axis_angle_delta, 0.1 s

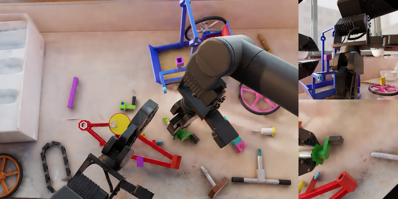R 373 -19 22, -14 21 -97, -57 78 25, 22. L 394 41 170, 82 -57 3, 4 0 -100, 20. Camera 159 0 909, 32 6 -94, 2 -100 -6

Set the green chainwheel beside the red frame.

right position: -0.1 0.0 -0.1; rotation: -0.67 0.75 0.00 0.1; gripper: 3.3
left position: 0.0 0.0 0.0; rotation: 0.98 0.17 0.08 0.1; gripper: 2.2
